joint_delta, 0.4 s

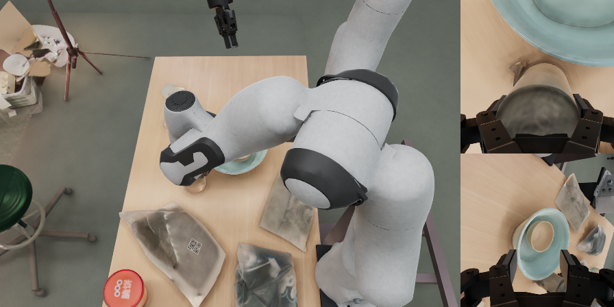R joints -11 -5 -23 -128 18 86 71, 333 -372 277, -29 61 -74, -33 66 67, 44. L joints -9 16 -23 -134 12 149 31, 438 -31 86, 1 0 -100, -88 47 -1, 61. Camera 300 485 1053, 2 -51 -86, -100 -4 0

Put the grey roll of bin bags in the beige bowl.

R500500500500500500500501 L511353466504388361570460
